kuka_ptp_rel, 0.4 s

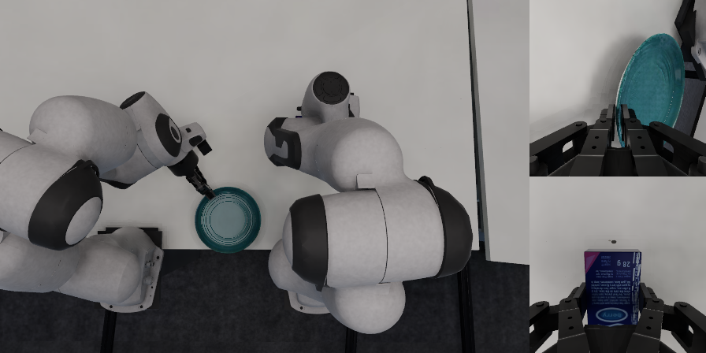R joints -3 -3 5 -167 0 165 48, 339 -239 76, 1 0 -100, -100 3 -1, 48. L joints -14 10 -13 -161 -56 133 35, 164 37 46, -56 -43 -71, -59 -40 70, 6. Camera 77 -117 1206, 11 0 -99, 0 -100 0

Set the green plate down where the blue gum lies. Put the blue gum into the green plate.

R: PTP_REL {A1 0.24, A2 -2.38, A3 -0.14, A4 0.06, A5 -0.12, A6 -2.59, A7 -2.47}
R: GRIP(7.6)
L: PTP_REL {A1 0.06, A2 -0.95, A3 0.04, A4 -0.35, A5 0.20, A6 -0.46, A7 -0.43}
L: GRIP(0.0)
